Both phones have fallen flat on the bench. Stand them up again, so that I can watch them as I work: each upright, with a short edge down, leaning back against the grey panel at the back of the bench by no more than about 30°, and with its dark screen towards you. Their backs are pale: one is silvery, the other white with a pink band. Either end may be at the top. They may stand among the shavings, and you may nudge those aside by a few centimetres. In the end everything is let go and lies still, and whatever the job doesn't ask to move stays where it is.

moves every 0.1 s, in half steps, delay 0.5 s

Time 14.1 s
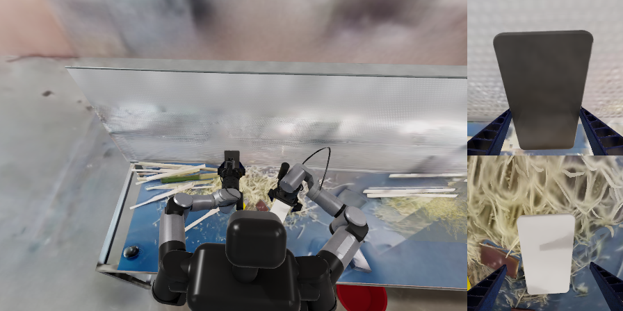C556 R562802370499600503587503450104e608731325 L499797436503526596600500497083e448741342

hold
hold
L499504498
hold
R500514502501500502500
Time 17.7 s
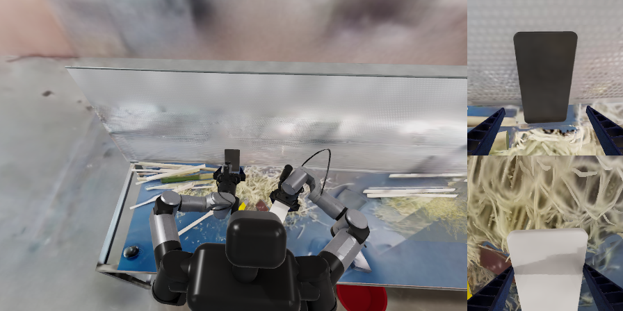C556 R560802371490599507589512456083e611733321 L497791421514534593599494487102e431733339

R442458508522474543490 L480474450478538474500
R444458509522474543490 L477476451478538474500
R444458511522474545490 L477478451477538476500
R444458511520474544490 L479476453477538476500
R445458513520476544490 L483474454478538474500
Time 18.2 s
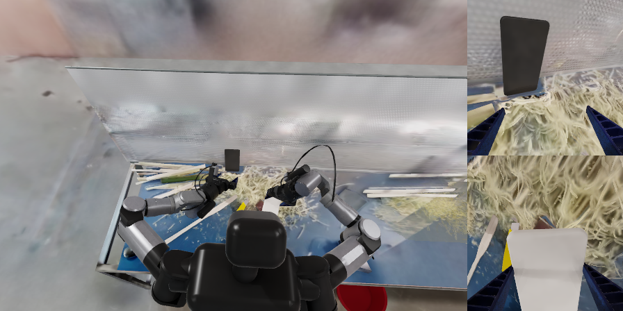C556 R546790373452586517585550484083e617735313 L496785405557542571582464456102e407722327

R446458511522476545490e454558509 L491476454480536474500
R446460509520474542490e444554517 L500478452478538474500
R446456511520474544490 L509478449478538474500
R445454513522474545490 L515478450478538474500
R452460511517478537490 L529484452481534477500
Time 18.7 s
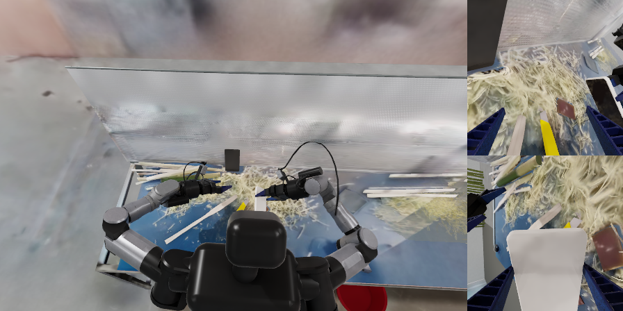C556 R531780374418556514558580518083e614745310 L492778390587536533549436441102e400722319

R458464510514480533490 L537488458484528482500
R471472509511486523490 L546492464487520486500
R482480508504492516490 L554496474492512492500
R492486506504496509490 L533498486497506497500
R495490505 L511500497
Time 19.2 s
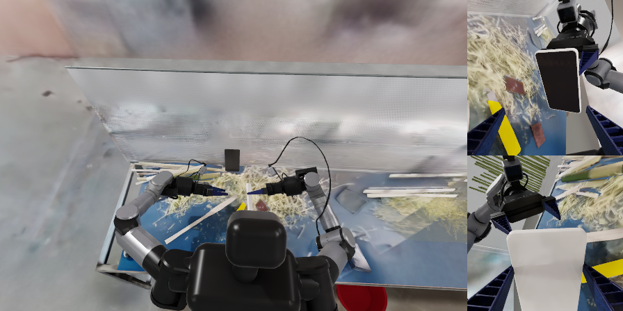C556 R517771374402520498517588544083e600755316 L496772375599516494510417445102e407730325

R497492503
R498492501
R498492501
R497492503
R498494501
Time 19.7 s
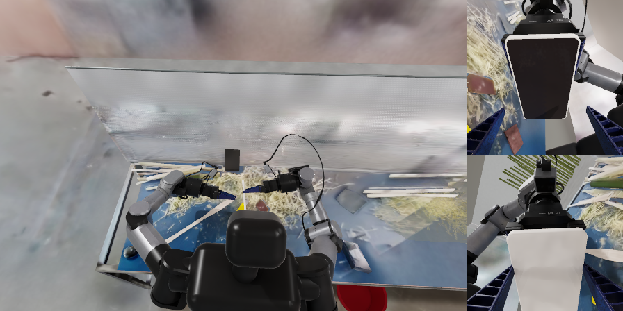C556 R512768375401508491503587550083e592755322 L505771369598508482498413450102e414735330

R500496502
hold
hold
hold
hold
L509502498
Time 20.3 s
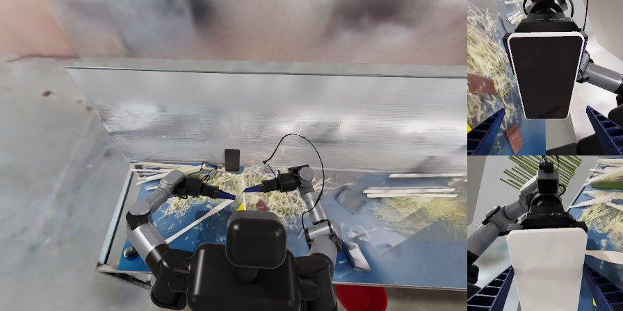C556 R512767376401508491502587550083e592755322 L505771369598508483498413450102e414735330

L517502496
L533502490
L547502487
L545500487
L538500489
L524500494
L512500495
L504500499500502500460
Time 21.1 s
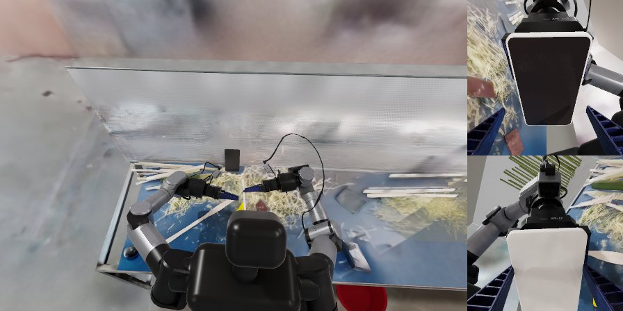C556 R512767376401507491502587550083e592755322 L511772368598508483499413450102e415736331

L502500499500502500460
L500498498500500500460
L498500500500500500460
L498500500500500500460
L500500500500500500460
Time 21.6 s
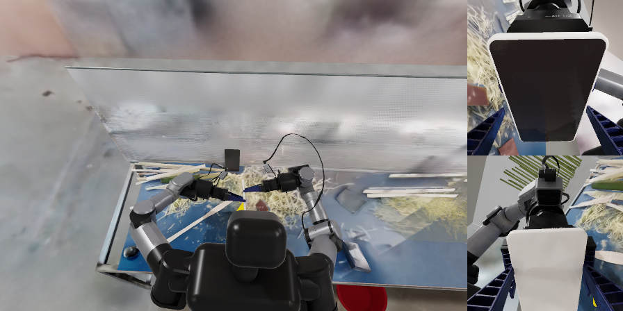C556 R512767376401507491502587550083e592755322 L517772367598508482498413450088e417736332

R500500500500500500520
R500500498500500500520
R500500500500500500516
R500504500
R502504500
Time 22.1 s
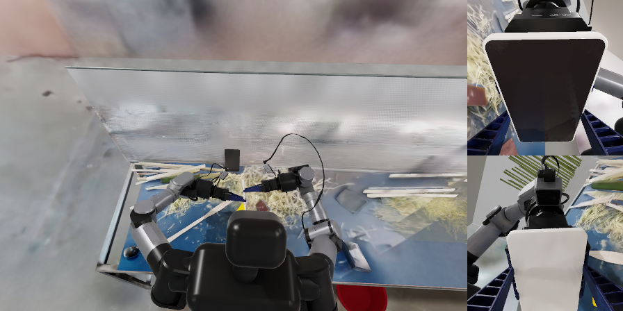C556 R512767376401507491502586550083e592755322 L517772366598508482498413450083e417736332

hold
hold
R506502500 L495498503
R510502501 L490498508500496500490
R520500503 L490502524506488501490
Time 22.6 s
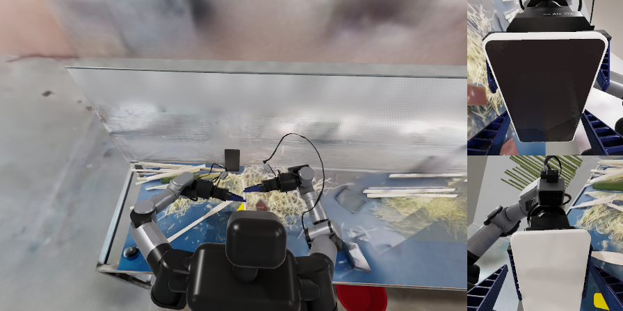C556 R512766376401507491502586550102e592754322 L517772366598508482498413450083e417736331

R528498503 L493504535509480504490
R536494505 L503506554515470506490
R540494504 L510508566520462509490
R542494504500504500500 L515508570522458512490
R542496504 L519508571523456514490
R543498503500506500500 L522508567525456517490
R543498503500510500500 L521508563526458521490
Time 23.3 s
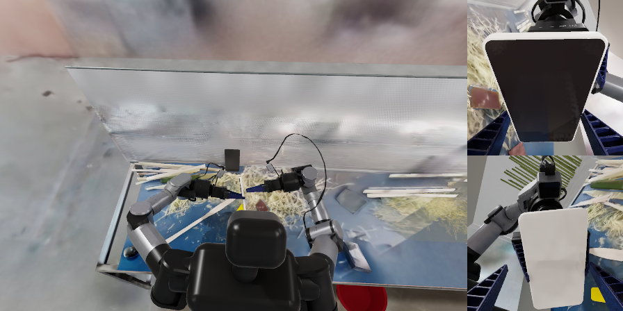C556 R518767376401507491502587550102e594753322 L515774375599513498509417445083e413735329

R541498500500512500500 L520506559523458522490
R541498500500510500500 L525506556522460526490
R541498502500510500500e535494476 L525508556519462530490
R541496502500512500500e535494474 L525506556517462531490
R540502498500510498500 L523506557514462533490
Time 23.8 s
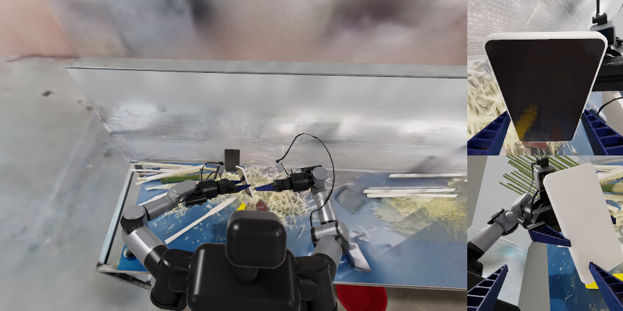C556 R529766377400507496505587550102e599752319 L519778395587524543547435440083e412735328

R540500498500510500500 L523506557512462534490
R541498502500512500500 L519506565510460535490e617508542
R541498500500512500500 L521504565507460537490e633512529
R541496500500510500500 L517506564504462532490
R541498502500510500500 L514508566505466528490
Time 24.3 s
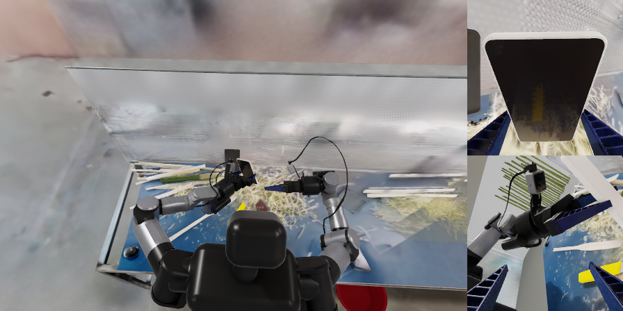C556 R539765377400508506510587549102e607752312 L523781411555535576582463457083e426734337

R541496502500510500500 L507522555503474521490
R543498501500512500500 L502534542502482515490
R537498501500510498500 L497538530502490509490
R531498500500508498500 L498536518
R520496501 L495528511
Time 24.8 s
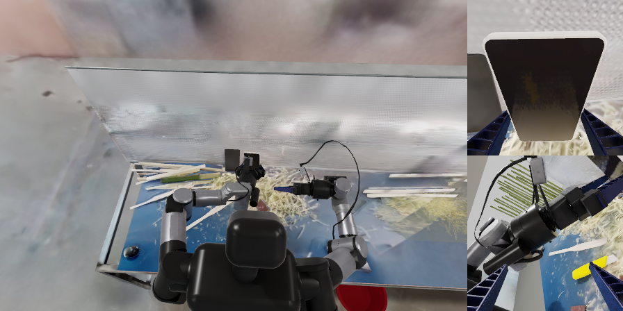C556 R550765378402508517515587547102e612752306 L528785427514542590599493488083e456736344

R515498500500504500500 L499522506
R508498500 L501508504
hold
hold
hold
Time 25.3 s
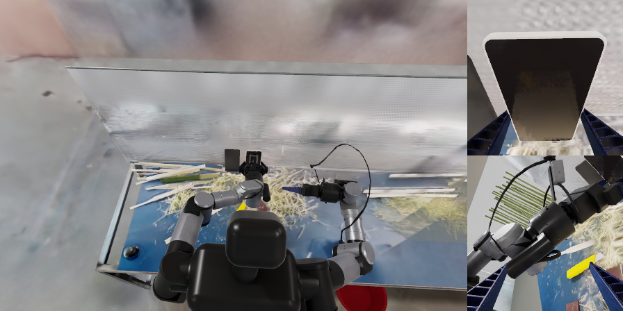C556 R559765378403508524519587546102e616751302 L528794434503542591600500496083e472739341

hold
hold
L500502500
L500508500
L500510502
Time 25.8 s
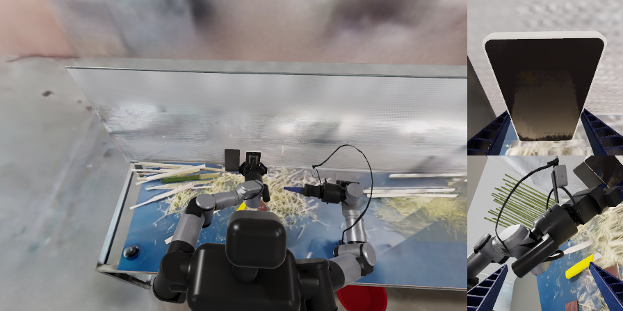C556 R560764378404508525520587546102e616751301 L528795434503542591600500496083e473740340

L498510501498500500490
L498508501
L498510501
L500510502498502501490
L500508502
L498508501
L498510500
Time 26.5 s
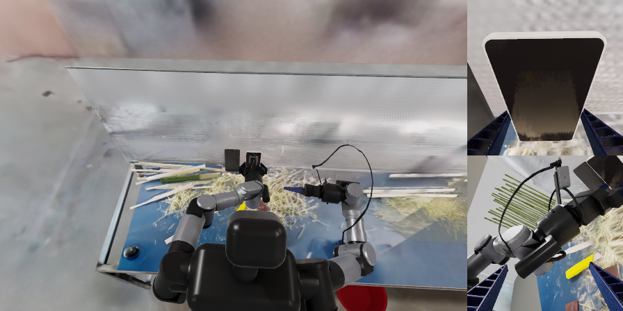C556 R560764378404508525520587546102e616751301 L528797434504542591600500496083e473740340

L500508498
L500508500
L500508502
L498508500
L500500500
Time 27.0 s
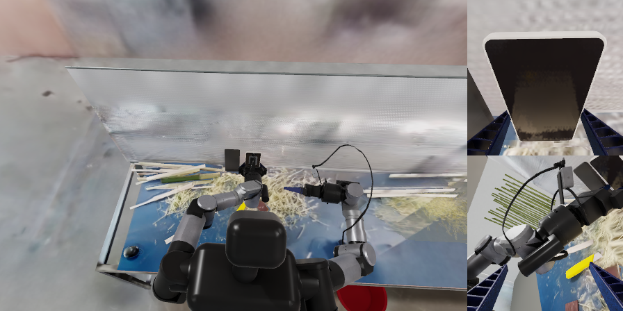C556 R560764378404508525520587546102e616751301 L528799435504543590600500495083e474741340

hold
hold
hold
hold
L500502502
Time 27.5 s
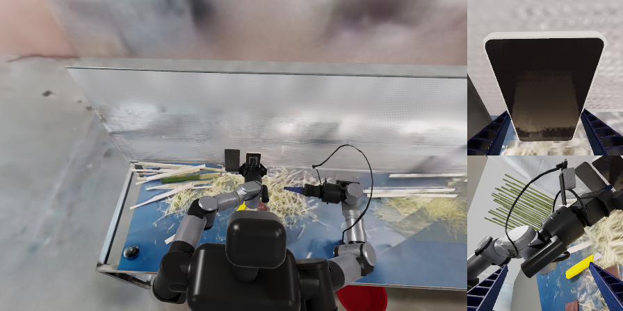C556 R560764378404508525520587546102e616751301 L528800435505543590600500495083e475742339

L499502504494500499490
L499502504492500500490
L499502506492498500490
L499502504496498499521
L498500501500500500521
L498500500500500500516
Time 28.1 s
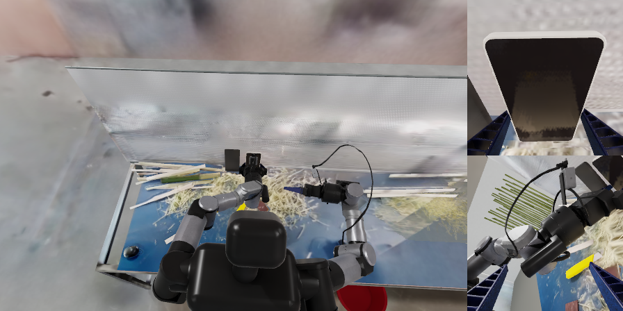C556 R560764378404508525520587546102e616751301 L528800435505544589600500495083e475741339

hold
L496502501
L498500501
hold
L500494492
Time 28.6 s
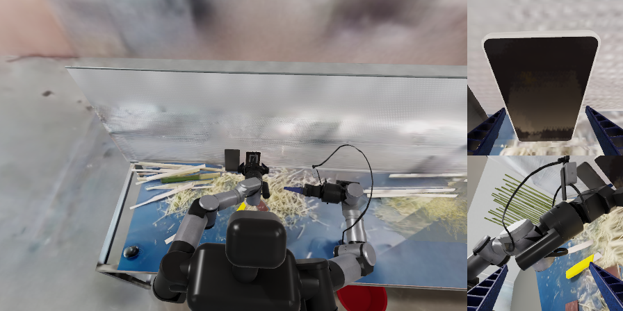C556 R560764378404508525520587546102e616751301 L529800436504547588600500495102e476740339

L500490484
L501482463
L501474447
L505466433
L505462423
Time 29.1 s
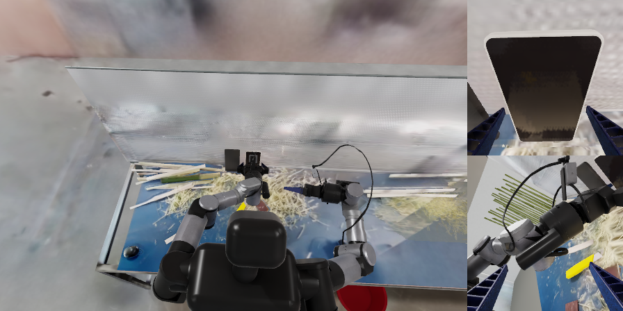C556 R560764378404508525520587546102e616751301 L528800435504547588600500496102e474740340

L506464429
L507468438
L504476458
L503484472
L501490488
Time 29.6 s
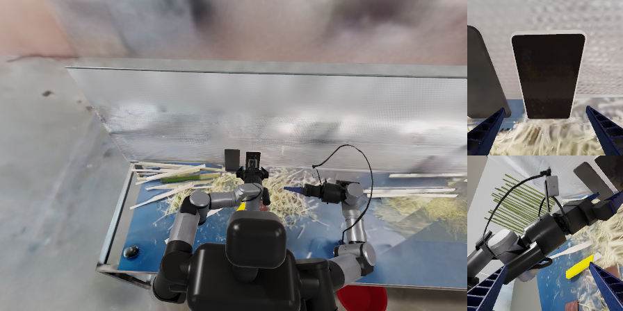C556 R560764378404508525520587546102e616751301 L526793422503547588600501497102e466738343

L503496497
hold
L502496500
L502496500
hold
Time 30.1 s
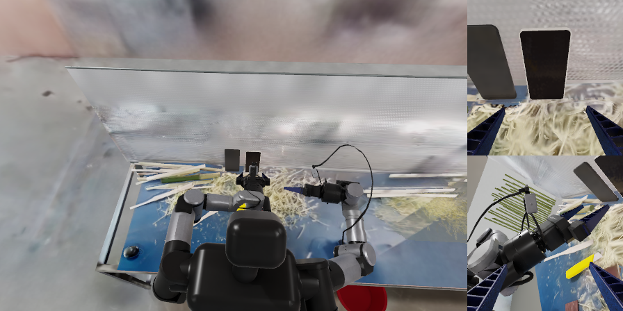C556 R560764378404508525520587546102e616751301 L527788412504548588600500495102e462737344

hold
hold
hold
hold
hold
hold
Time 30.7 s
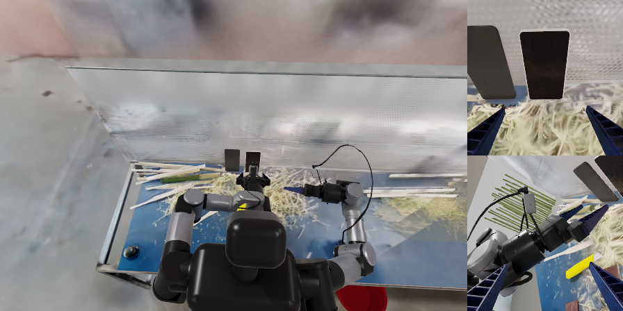C556 R560764378404508525520587546102e616751301 L527787412504548588600500496102e462736344

hold
hold
hold
hold
hold
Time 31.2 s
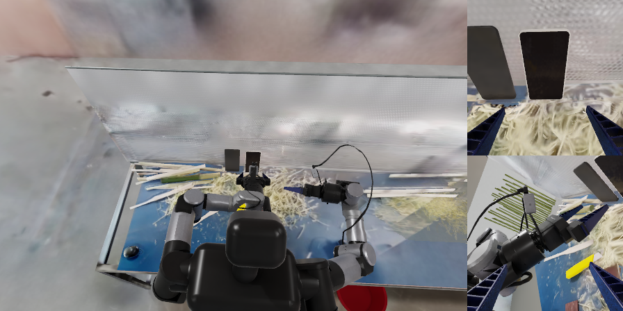C556 R560764378404508525520587546102e616751301 L527787412504548588600500496102e462736344

hold
hold
hold
hold
hold
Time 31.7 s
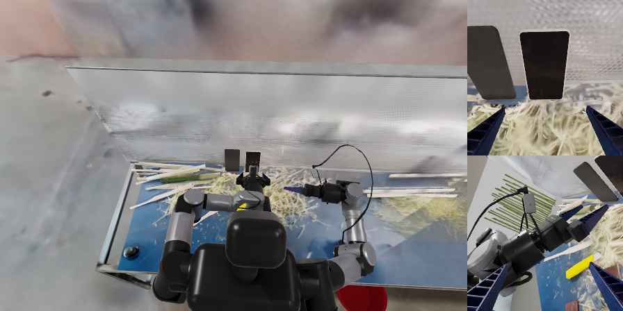C556 R560764378404508525520587546102e616751301 L527787412504548588600500496102e462736344

done
